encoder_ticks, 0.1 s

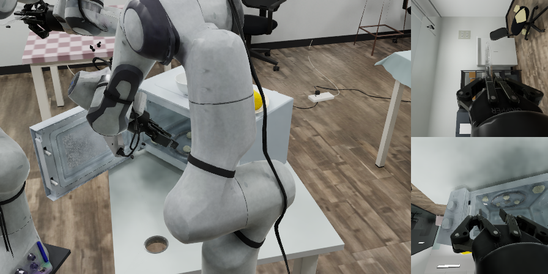R joints 45 14 8 -126 -54 113 133, 430 22 161, 47 -57 -68, 74 67 -5, 55. L joints -28 -5 25 -126 89 86 147, 496 525 478, -2 100 -1, 0 -1 -100, 9. Camera -612 -411 852, 82 25 -52, 30 -95 0
2557,2208,2138,616,1435,3336,3557,55,1731,1995,2332,613,3055,3027,3716,9

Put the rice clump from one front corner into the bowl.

2558,2261,2123,641,1407,3327,3612,54,1730,1995,2333,613,3055,3027,3716,0
